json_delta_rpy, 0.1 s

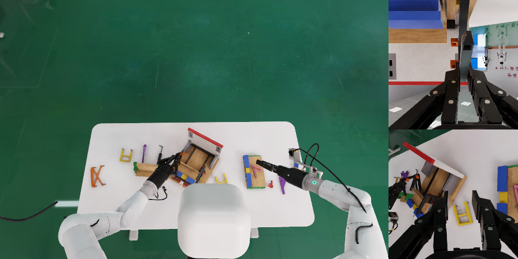R 534 -298 244, 54 59 -60, 15 -77 -62, 32. L 600 95 124, 81 -44 -39, 48 88 0, 10. Camera 75 8 1393, 47 1 -88, 4 -100 1

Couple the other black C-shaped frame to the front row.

{"left": {"position": {"x": 0.4, "y": 0.7, "z": -0.1}, "grip": 0.00}}
